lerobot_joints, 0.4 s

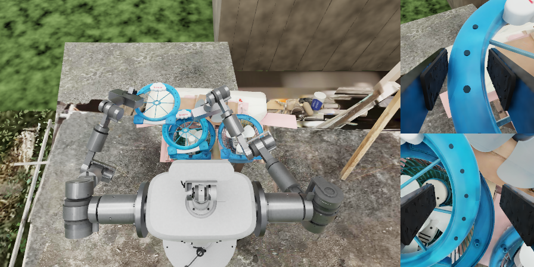R joints 156 -108 -112 -49 10 100 10, 589 -32 183, 25 6 -97, 34 -94 3, 64. L joints -116 -75 113 -103 -21 70 -6, 712 350 256, 70 -31 -64, -40 -92 0, 37. Camera -147 10 1410, 46 -1 -89, -1 -100 1
{"right_j1.pos": 155.9, "right_j2.pos": -107.6, "right_j3.pos": -112.4, "right_j4.pos": -48.7, "right_j5.pos": 10.3, "right_j6.pos": 100.0, "right_j7.pos": 9.5, "right_grip.pos": 68, "left_j1.pos": -116.0, "left_j2.pos": -75.3, "left_j3.pos": 113.5, "left_j4.pos": -102.8, "left_j5.pos": -21.0, "left_j6.pos": 70.2, "left_j7.pos": -5.7, "left_grip.pos": 40}

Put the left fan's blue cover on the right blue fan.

{"right_j1.pos": 155.0, "right_j2.pos": -107.7, "right_j3.pos": -112.8, "right_j4.pos": -46.5, "right_j5.pos": 10.0, "right_j6.pos": 97.2, "right_j7.pos": 9.6, "right_grip.pos": 66, "left_j1.pos": -116.0, "left_j2.pos": -75.3, "left_j3.pos": 113.5, "left_j4.pos": -102.8, "left_j5.pos": -21.0, "left_j6.pos": 70.2, "left_j7.pos": -5.7, "left_grip.pos": 0}
